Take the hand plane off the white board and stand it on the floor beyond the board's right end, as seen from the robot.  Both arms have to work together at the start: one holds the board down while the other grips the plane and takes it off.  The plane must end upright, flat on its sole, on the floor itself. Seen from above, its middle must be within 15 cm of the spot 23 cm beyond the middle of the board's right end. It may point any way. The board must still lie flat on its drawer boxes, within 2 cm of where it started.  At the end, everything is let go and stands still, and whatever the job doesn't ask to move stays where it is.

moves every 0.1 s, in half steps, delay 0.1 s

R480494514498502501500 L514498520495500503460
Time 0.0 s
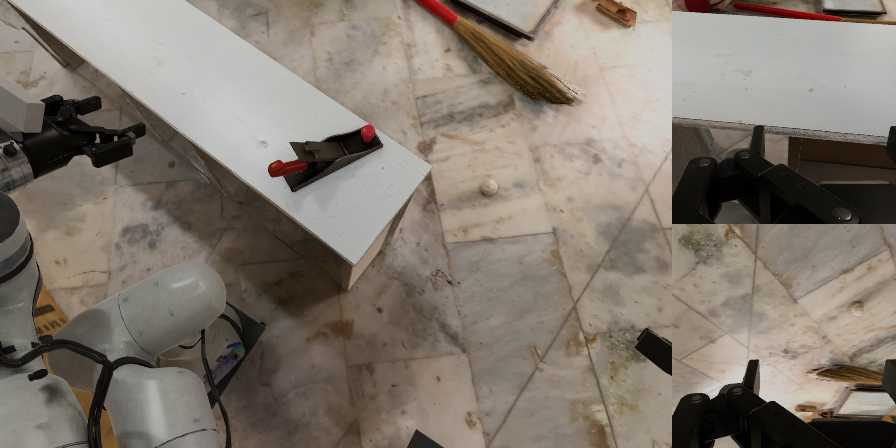C571 R611635249525587543414500551088e520594128 L414633342544553572585501447088e456603199

R460490527496506505500 L526498538491500505460
R423480554493512508500 L548494571483500510460
R392472574489516513500 L566488598476500511460
R372464590486518515500 L577484617473500513460
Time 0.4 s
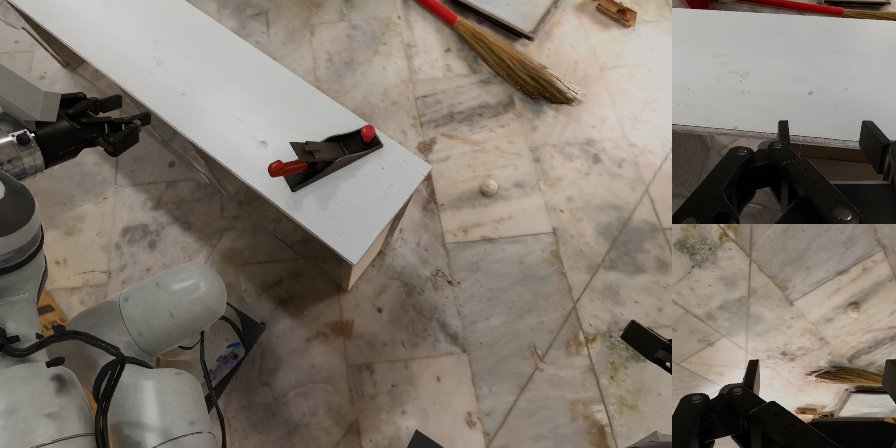C571 R602634254525588540416499554088e521592130 L419634348541559569585502448045e454599202

R364460600484520516500 L581484629470500513460e465378608
R362462605485520518500 L575508625472500512470e472382620
R362466610483520519500 L566532619474500511485
R361470611484520521500 L545550590482500506495
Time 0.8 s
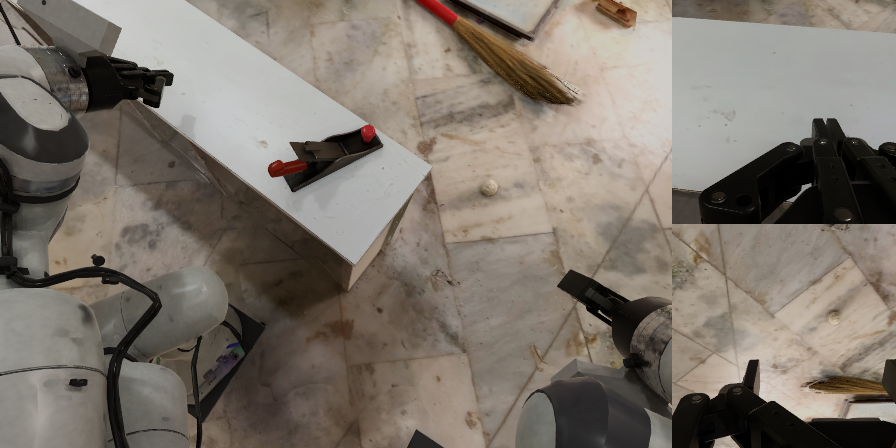C571 R584630266524591533421499561088e522587135 L429634361536570561585503447002e450588210

R359472612482522522500 L529554562490500499500
R359474612482522522500 L514540536
R357474613482522522500 L508524518
R359476612482522522500 L506512510
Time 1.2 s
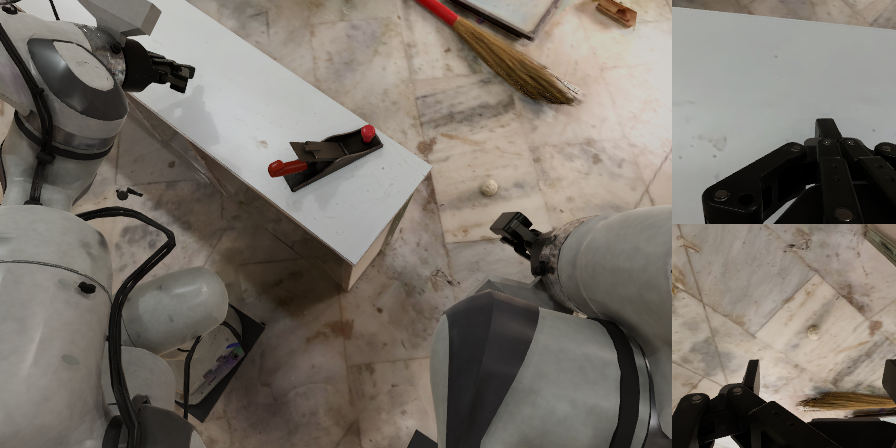C571 R560627282519595523428498570088e525578150 L433644370535576555585499447000e448579222

R360478613482522522500 L506508506
R360482613482522522500 L506512503
R360484613483522523500 L506518503
R358486614483522523500 L506522503
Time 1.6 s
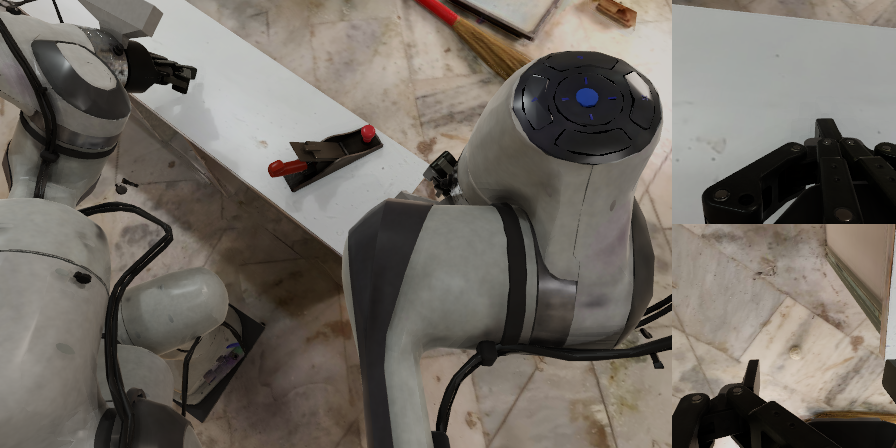C571 R541626295515598515435498576088e529571165 L433645371535575555585499447000e447578223

R360486613482522522500 L505522504
R363486614481522520500 L505516504
R366488616481522520500 L505510504
R369490617483518519500 L505506504e510502501
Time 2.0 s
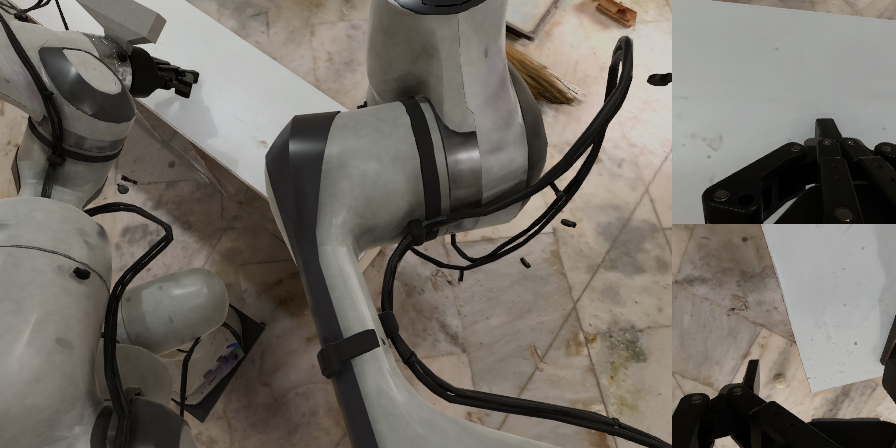C571 R519627309509599507443499582088e538568187 L433647371535575555585499447000e446577224

R372494618486516520500 L505504504e512504500
R389498603489512518500 L503504501
R405504587490508515500 L497504499
R442498556493506508500 L495504499
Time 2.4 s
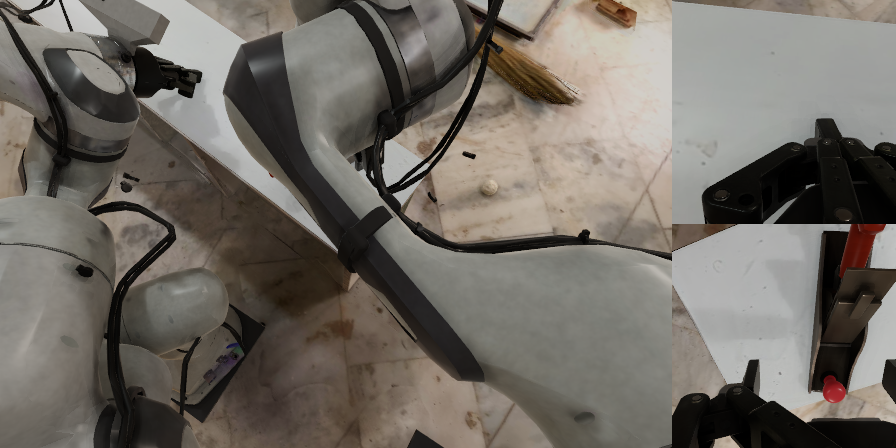C571 R500628324502600502449499586088e551573214 L435647371536575556585499447000e446577224

R474488531496506505500 L495504499
R496480514 L495504499
R509476504 L495504499
R510478501501504495500 L495504499
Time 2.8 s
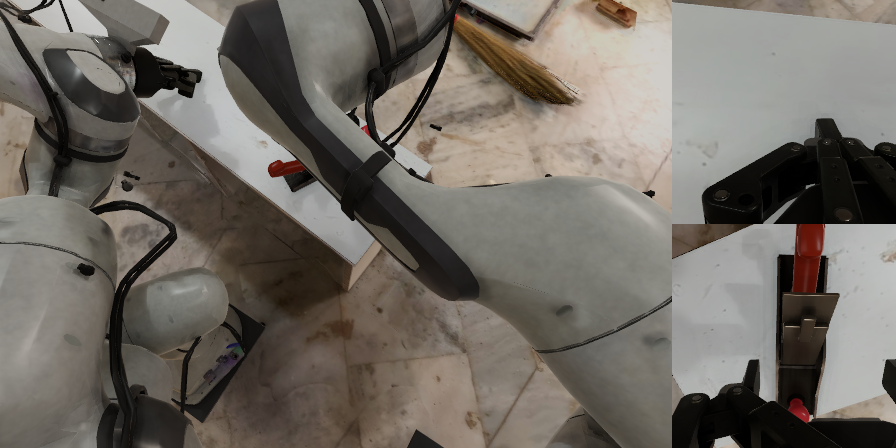C571 R494629330497600499450500586088e552579226 L435647371536574557585499447000e447577224

R509484499501502495500 L496504498
R507486500501502495500 L498504497
R507488500501502495500 L498504497
R510490501501502495500 L497504495
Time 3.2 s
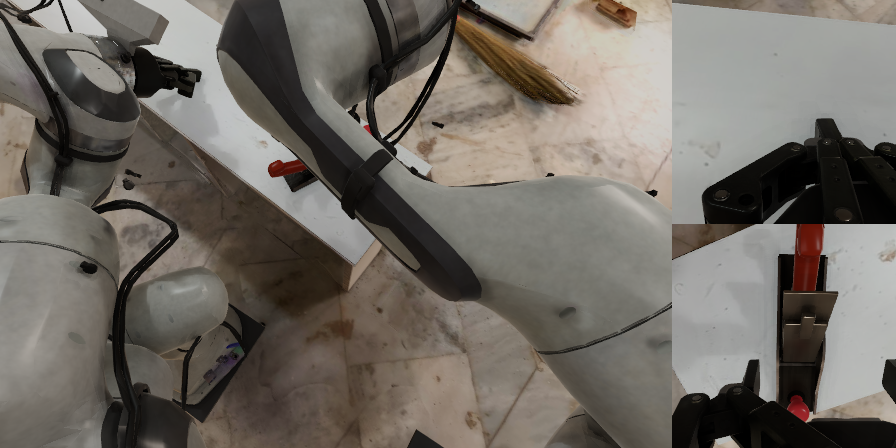C571 R494628329498600499450500587088e552579226 L434647372536574557585500447000e447577224

R510490501501504495500 L497504495
R510490501501504495500 L497504495
R510490501502504496500 L497504495
R508490502 L497504495
R508490502 L497504495
R508490502 L497504495
R508490502 L498504497
R520510498 L500508496
R529532495 L500512496
R533562493 L500516496
R532586488 L500518496
R525576483 L500520496
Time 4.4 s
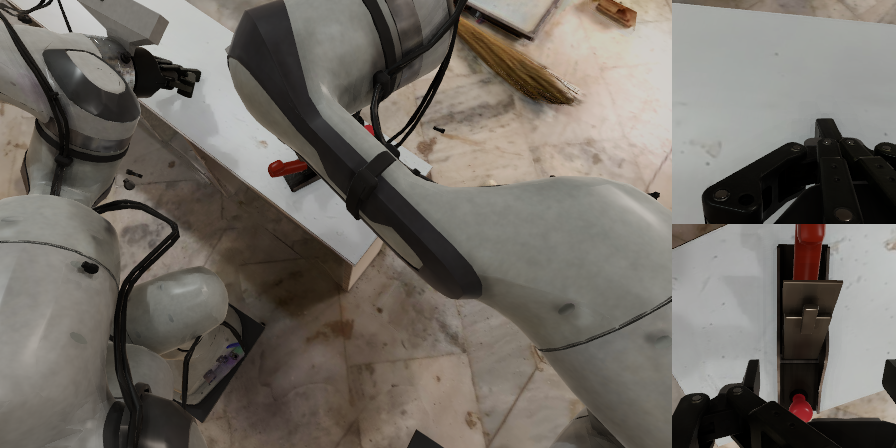C571 R497634331499600499451500587088e553579226 L434647372536574557585500447000e447578224

R518566478 L500520496
R511552480 L500520496
R508540482 L500520496
R508530482 L500520496
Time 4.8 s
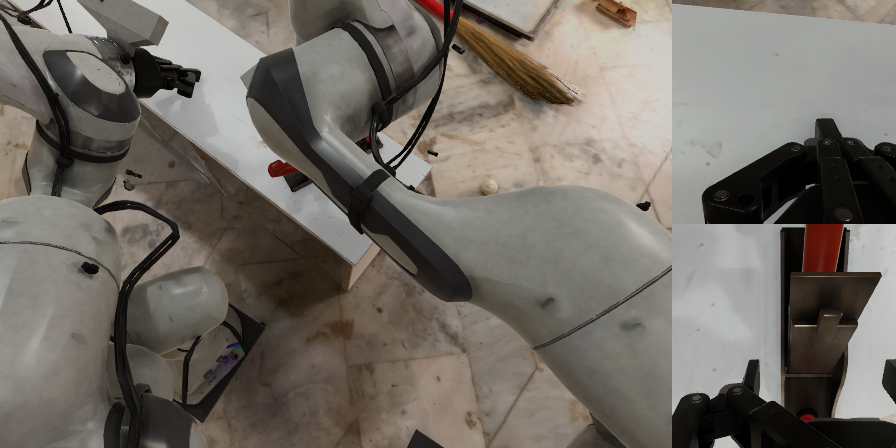C571 R498643330500600499451501587088e554578225 L434647372536574557585500447000e448578224

R508518482500500500460 L500520496
R507508484501500502460 L500520496
R507500484501500502460 L500520496
R505498485501500502460 L500520496
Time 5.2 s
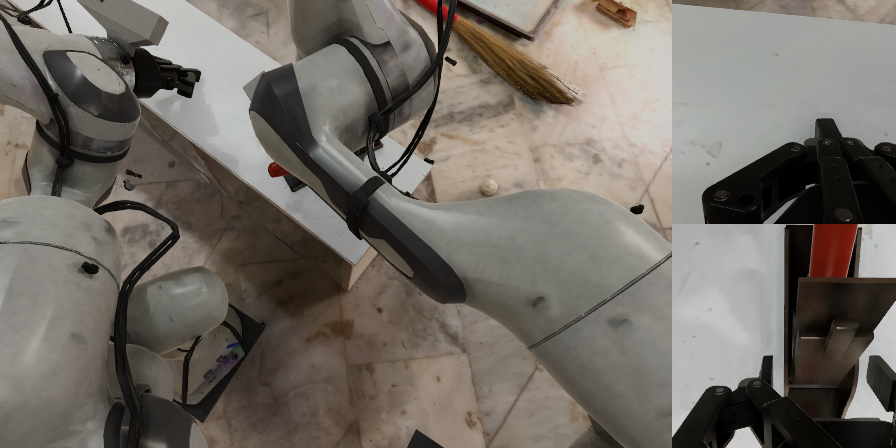C571 R498647330500600499451501587062e554578224 L434647372536574558585500447000e448578224

R505498485501500502460 L500520496
R504498486501500502460 L500520496
R504498486501500502460 L500520496
R504498486501500502460 L500520496
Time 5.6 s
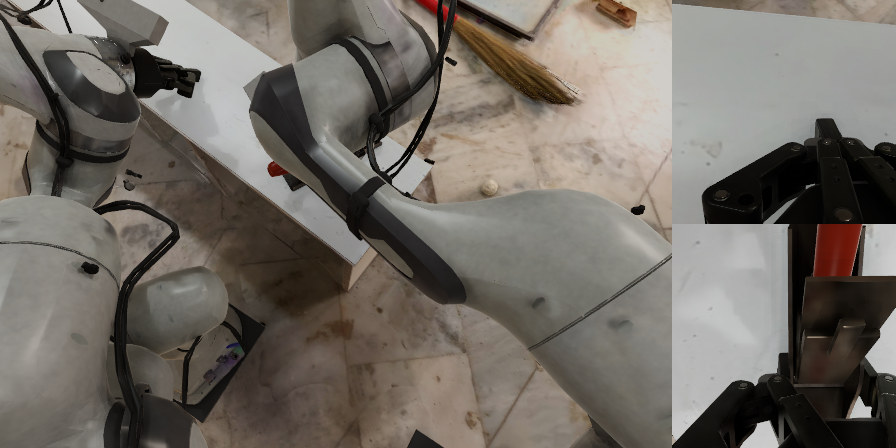C571 R498646330501600499451501587048e554578224 L434647372536574558585500447000e448578224

R504498486 L500520496
R504498486 L500520496
R504498486 L500520496
R504498486 L500520496
R503484489 L500520496
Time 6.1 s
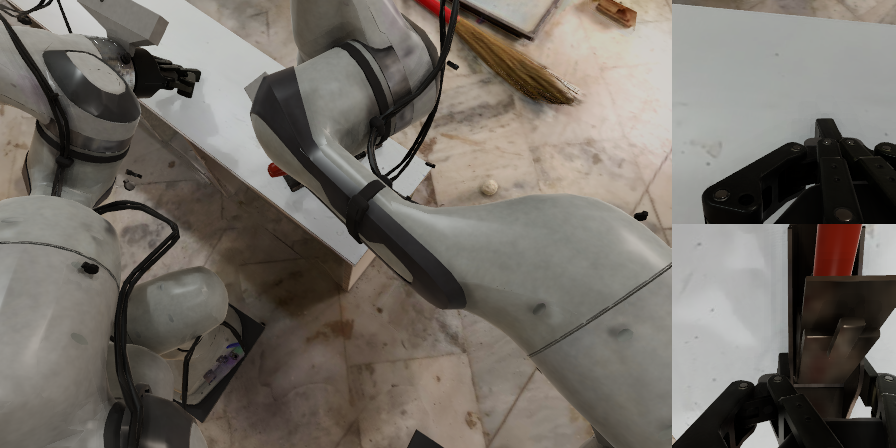C571 R498646329500600500452500588048e554577222 L434647372536574558585500447000e448578224

R503468494 L500520496
R502452499 L500520496
R503438501 L500520496
R503428501 L500520496e507500505
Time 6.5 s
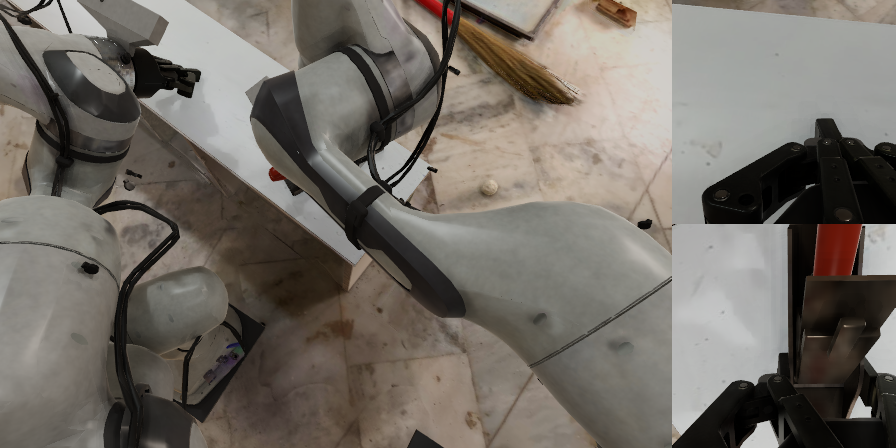C571 R499646327500600498452502588048e554576221 L434647372536574558585500447000e448578224

R500420504 L500520496e509500504
R498422508 L500520496
R498426508 L500520493
R496430509 L500520493
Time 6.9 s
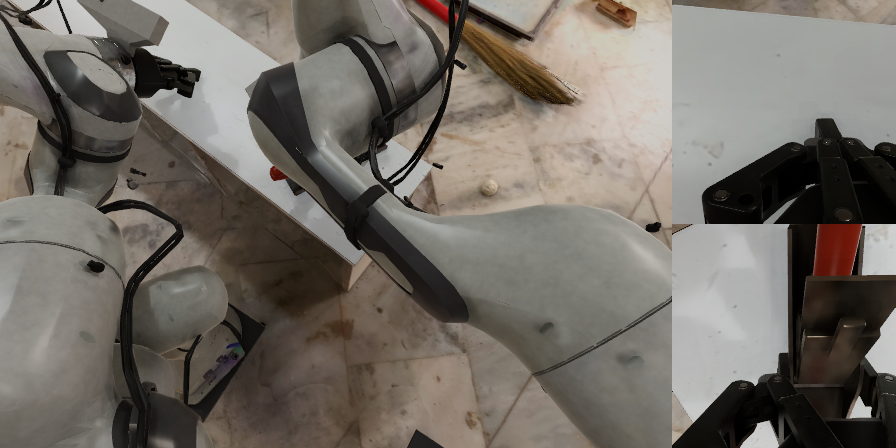C571 R500642326501600498452502588048e553576220 L434647372535573558585501448000e449578224

R498432508 L500520493
R498432508 L500520493
R498430508 L500520493
R498436508 L500520493
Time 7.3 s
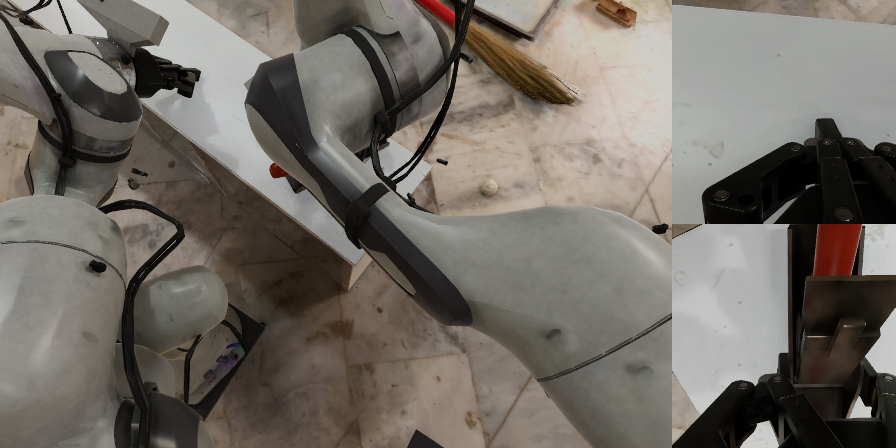C571 R500640326501600498452502588048e553575220 L434647372535573558585501448000e449578224

R496440509 L500520493
R496446509 L500520493
R496450509 L500520493
R496450509 L500520493
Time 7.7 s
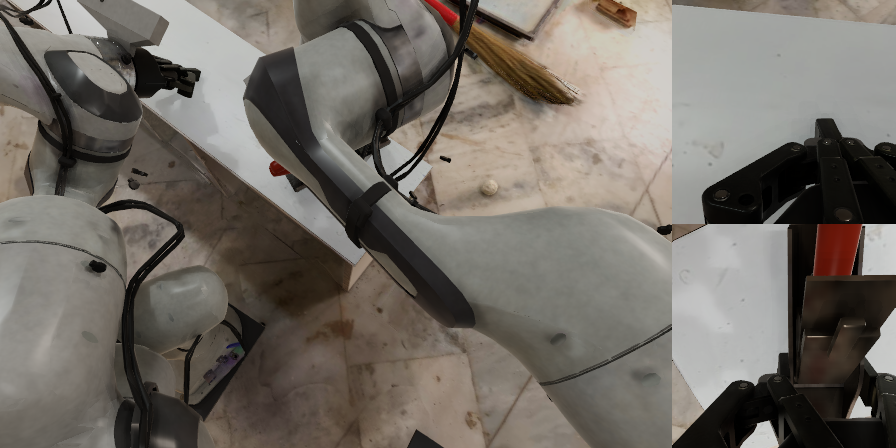C571 R501639326501600498452502588048e553575219 L434647372535573558585501448000e449578224

R496450509 L500520493
R497450511 L500520493
R497450511 L500520493
R497450511 L500520493
R494450510 L500520493
R494450510 L500520493
R494452513 L500520493
R494458513 L500520493
R495460512 L500520493
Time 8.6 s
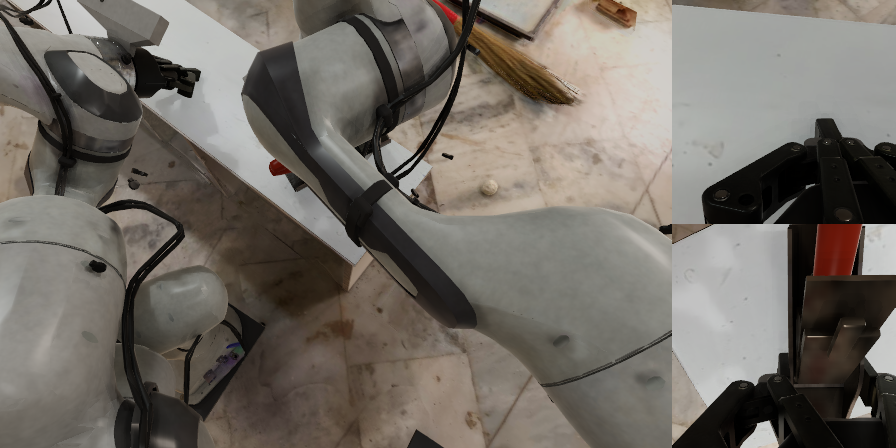C571 R501637326501600498451502587048e553575219 L434647372535573558585501448000e449578224

R495462512 L500520493
R495462512 L500520493
R496462514 L500520493
R496462514 L500520493
R495466512 L500520493
R495470512 L500520493
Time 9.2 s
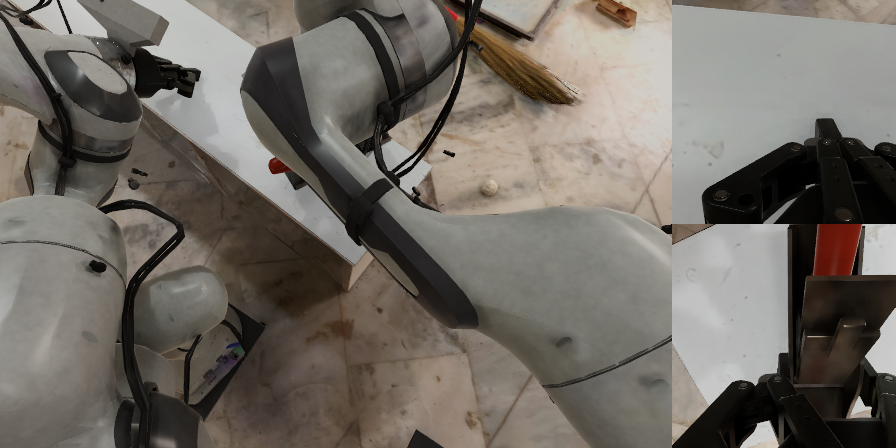C571 R501636326501600498451502587048e553575219 L434647372535573558585501448000e449578224

R495474512 L500520493
R497474511 L500520493
R497474511 L500520493
R497474511 L500520493
R497474511 L500520493
R497474511 L500520493
R496478509 L500520493
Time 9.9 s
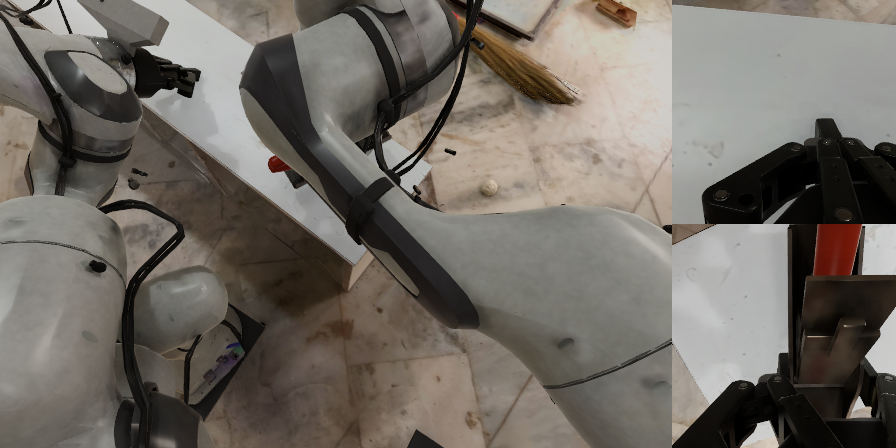C571 R501634326501600499451501587048e553575219 L434647372535573558585501448000e449578224

R495486507 L500520493
R496496505 L500520493
R498502504 L500520493
R498504504 L500520493
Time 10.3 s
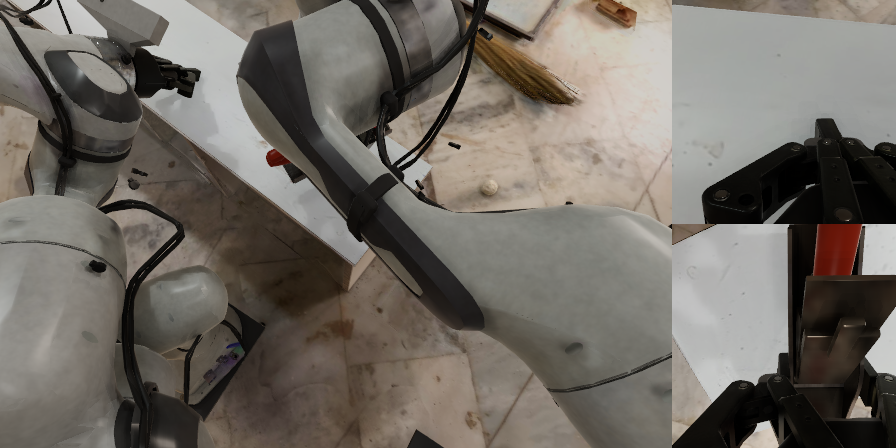C571 R500632327500600500451500587048e553575219 L434647372535573558585501448000e449578224

R498504504 L500520493
R498504504 L500520493
R498504504 L500520493
R498504504 L500520493
R498504504 L500520493
R498504504 L500520493
R498504504 L500520493
R517504490 L500520493
R537502476 L500520493
R578500451 L500520493
R617500427 L500520493
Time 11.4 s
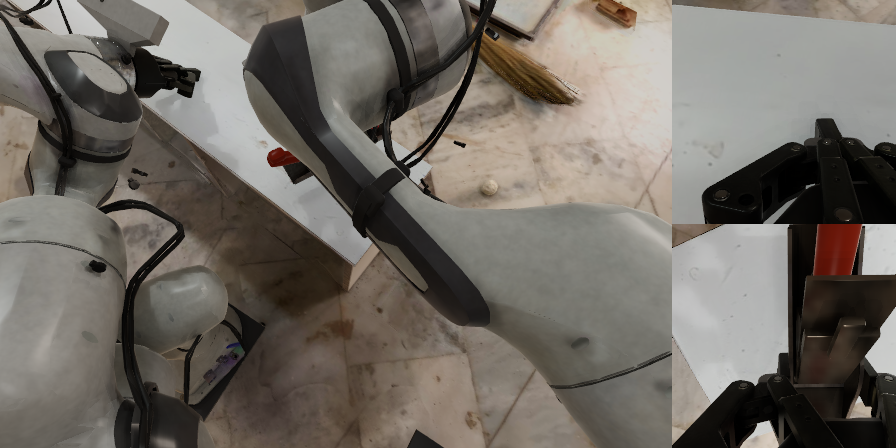C571 R502632326496600497450501587048e552574216 L434647372535573558585501448000e449578224

R649500407507504492490 L500520493
R668502391508506486490 L500520493
R675510383511508482490 L500520493
R674516381511508482490 L500520493
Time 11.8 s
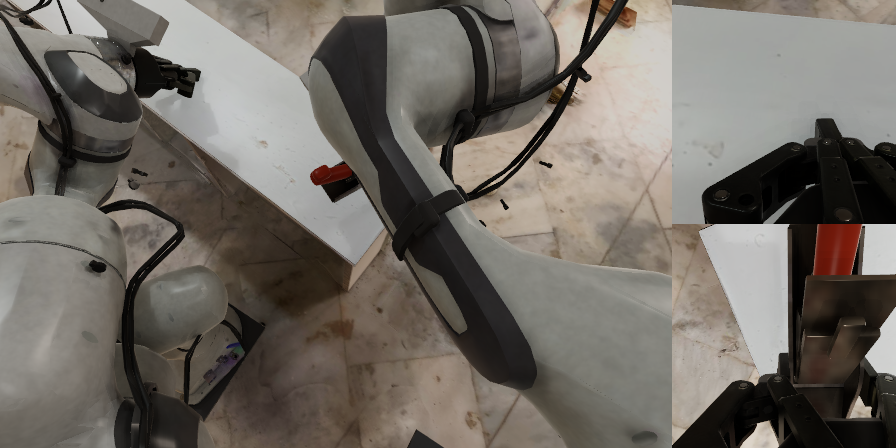C571 R520630314493600495448501585048e548569200 L434647372535573558585501448000e449578224

R670530383510508485490 L500520493
R670540386509508488490 L500520493
R664562392507510492490 L499498491
R658580397507510492490 L497476488
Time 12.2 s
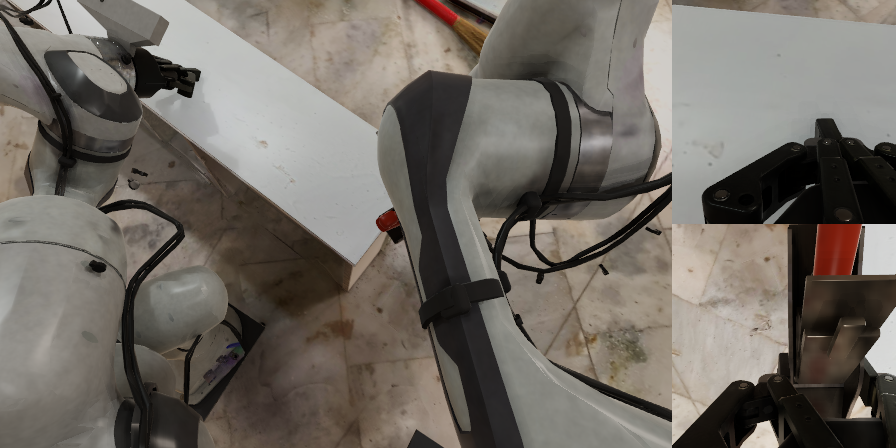C571 R539632301497600497448501585048e539567183 L434647372535573558585501448000e449578224

R644606405506508494490 L492450479
R629626412506508494490 L490426471
R607646422506508494490 L486408464497500499540e533534460
R591658429503508494490 L484400461499500498540e529536458
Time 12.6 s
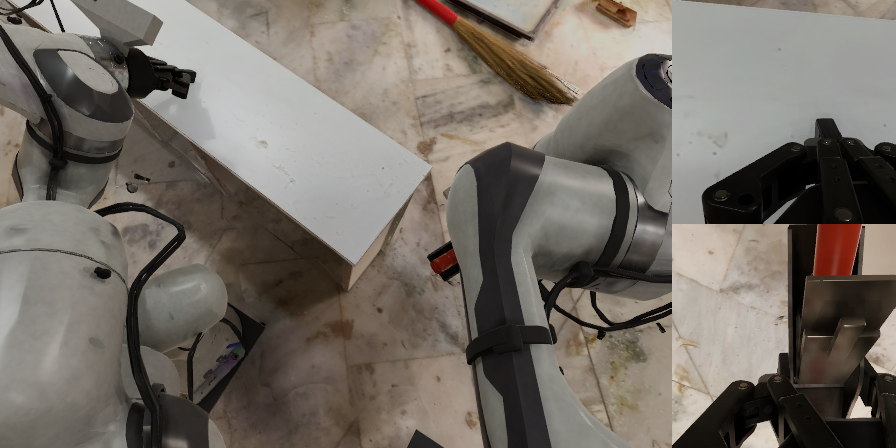C571 R558645290497600498448500586048e535568175 L432645370535574557585501447001e451580223

R569666439503506494490 L489420469499500498540
R555670447503506494490 L495442480499498498540
R540674461503506494490 L501462490499500498540
R528678472501504495490 L504472495496500498540
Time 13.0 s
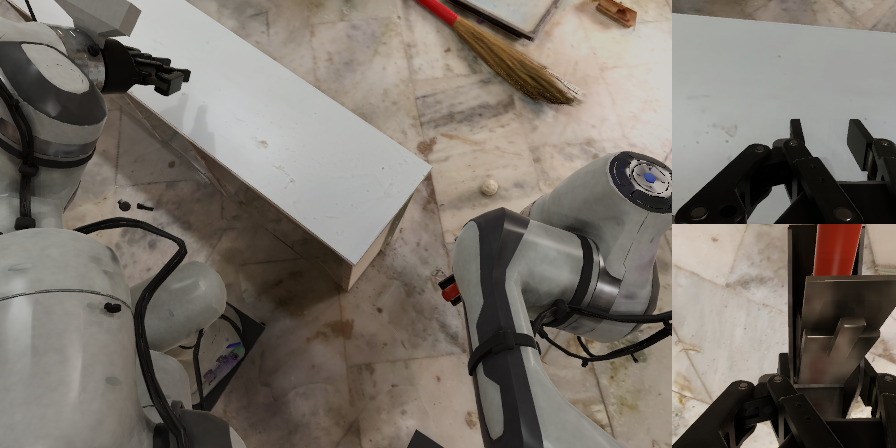C571 R567672284498600500450499586048e536568176 L430636366535574558585502447050e455584219

R519682480 L502476496496500498538
R516684484 L502476496496500498525
R516686484 L502476496496500498513
R518686483496506498490 L502476496
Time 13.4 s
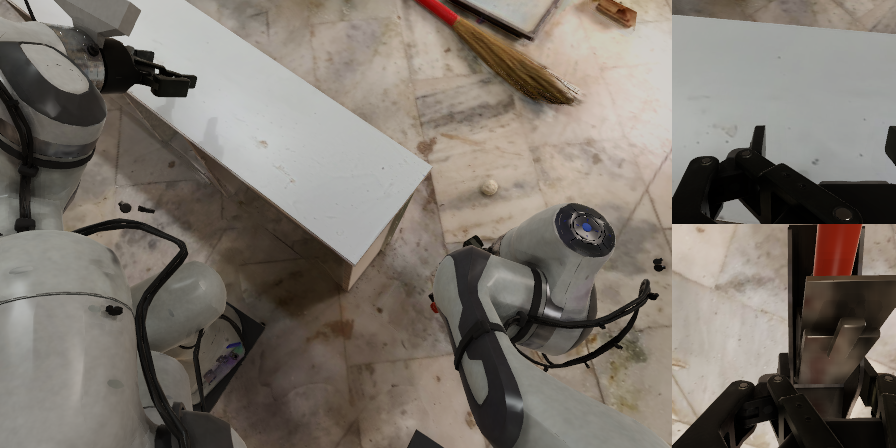C571 R567694283498600501449498586048e542567185 L430636366535574558585502447087e456584219

R518686483495504496490 L502476496
R511688482 L503476498
R503688485 L504480500
R493688483 L507488500
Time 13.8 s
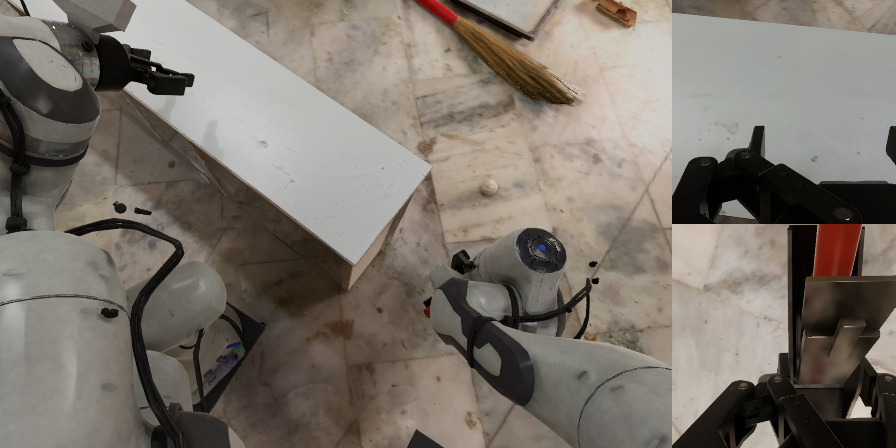C571 R571719283502600500450501587048e559570205 L430634365535574557585500448088e455584219

R488670486 L507496500
R481650490 L505502501
R474610492 L503504501
R472574491
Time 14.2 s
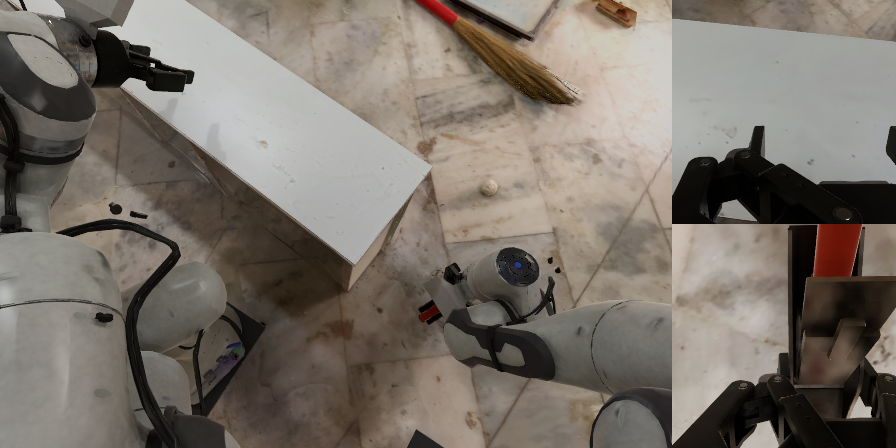C571 R573745282500600498452501588048e575583225 L430633365535574557585500447088e455584218

R471538486
R473516481
R474504476
R473500469
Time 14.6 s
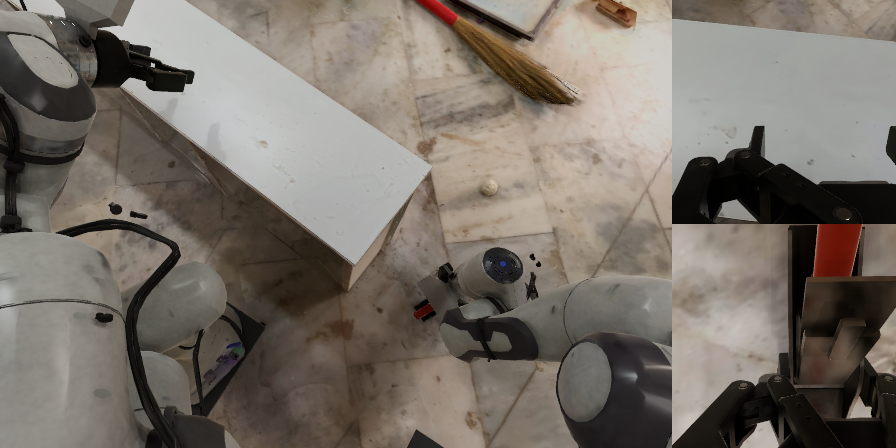C571 R573754285501600498452502588048e575591235 L430633365535574557585500447088e455584218

R472502468
R470506464
R468510465
R468512465
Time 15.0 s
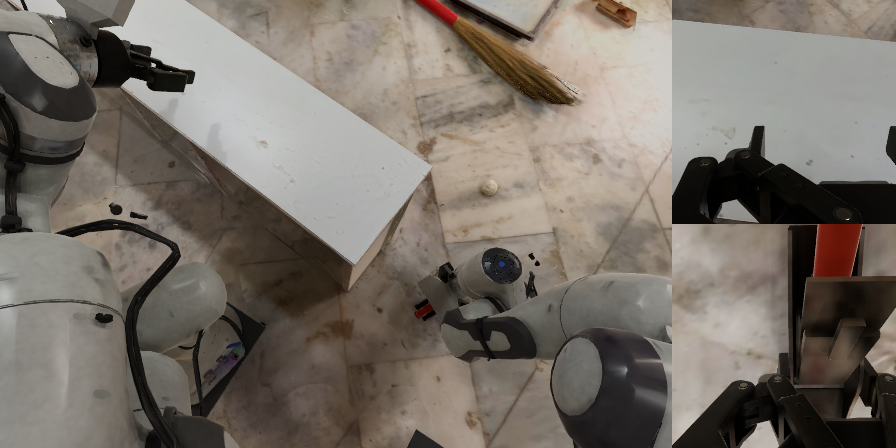C571 R573756285502600499452502588048e575592236 L431633365536574557585500447088e454584218

R468512465 Le507500505
R468512465 Le510500506
R468514465
R467518463
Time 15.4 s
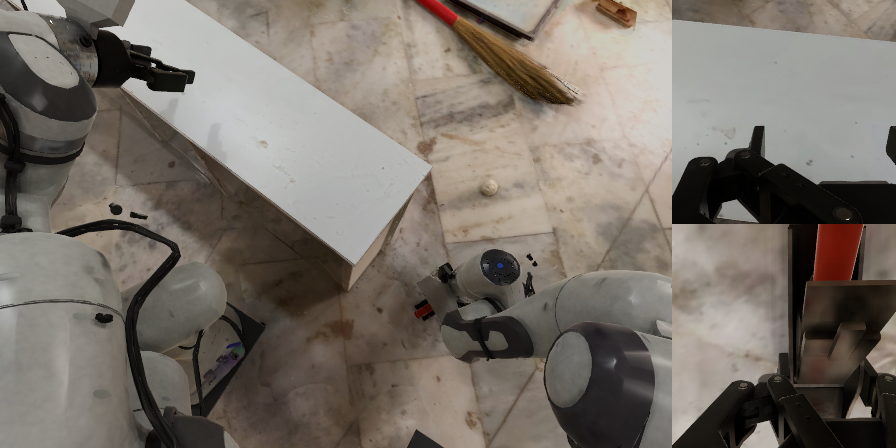C571 R573757286502600499451501587048e574592238 L431633365536574557585500447088e454584218

R466518462
R468518461
R467518459499500505490
R467518459499500505490
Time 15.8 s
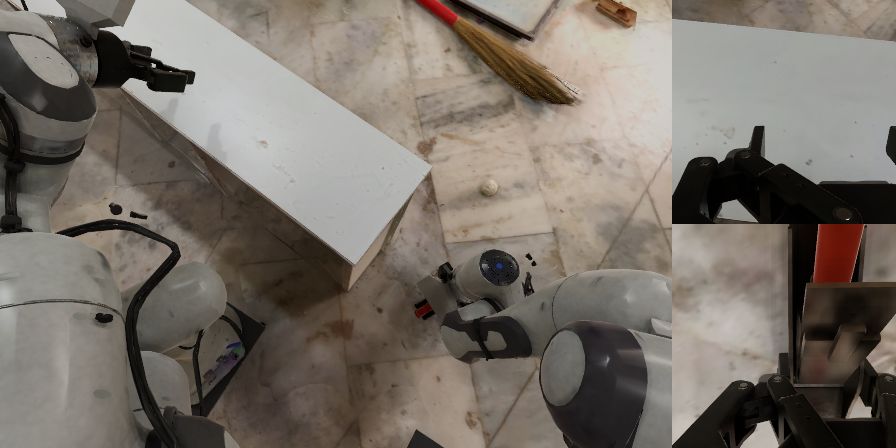C571 R573757286503600500451501587048e573593238 L431633365536574557585500447088e455584218

R467518459499500505490
R466518457497498506490
R466518457498498508490 L502498503
R466518457498498508490 L504496502
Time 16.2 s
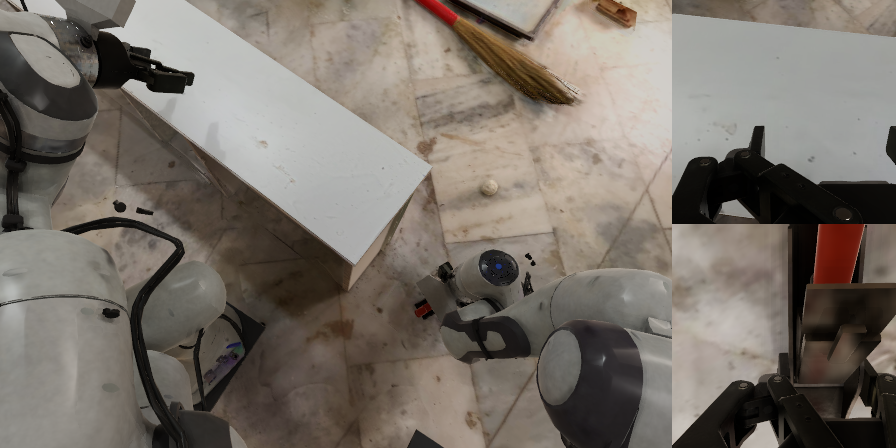C571 R574757286503600501452501588048e573593238 L430634365535575556585500448088e456584219

R466518457498498508490 L504496502
R466518457498498508490 L504496502
R466518457498498508490 L504496502
R466518457498498508490 L504496502
R466518457498498508490 L503496501
R468518456497500506490
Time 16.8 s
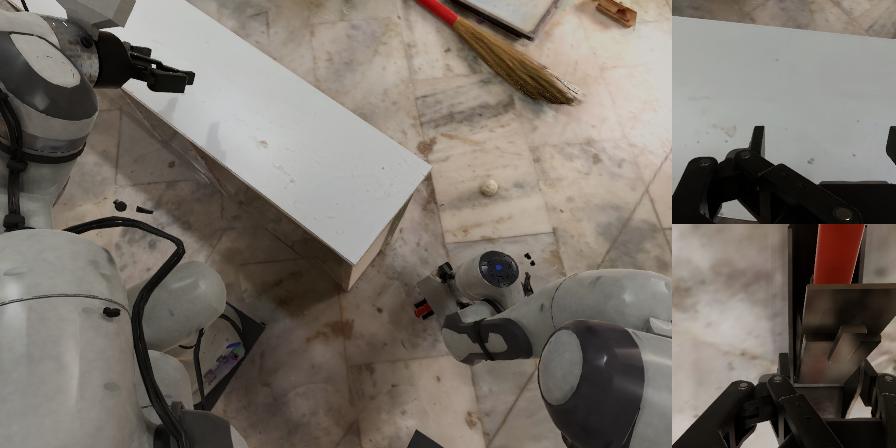C571 R573757286502600502451499587048e573593238 L430634365535574557585500447088e456584219

R472518459494500506490
R475518461493500504490
R478518462493500504490
R478518462493500504490
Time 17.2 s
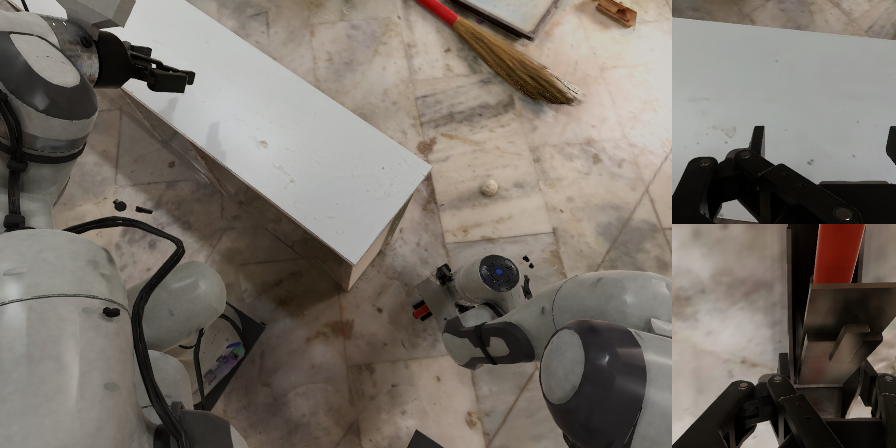C571 R572757286501600502451498587048e573593238 L431634365535574557585500447088e456584219

R478518462493500504490
R478518462493500504490
R478518462493500504490
R478518462493500504490
R478518462493500504490
R478518462493500504490
R478518462493500504490
R478518462493500504490
R500500500500500500490 L500500500
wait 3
R500502500500500500540
R500504500500500500540
R500500500500500500540
R502496499500500500532
